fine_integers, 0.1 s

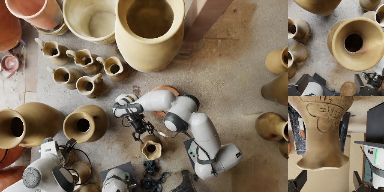R 174 5 229, -97 -25 -5, 25 -97 1, 89. L 321 382 558, 4 -3 -100, 63 -78 5, 89. Camera 410 -59 1612, 4 0 -100, -35 -94 -1
17388,535,22930,21405,2648,-20329,8916,32092,38211,55772,29224,10362,491,8947

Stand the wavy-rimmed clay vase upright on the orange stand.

17139,2613,18871,21212,2055,-21221,8960,32093,38216,55775,29226,10362,483,8960
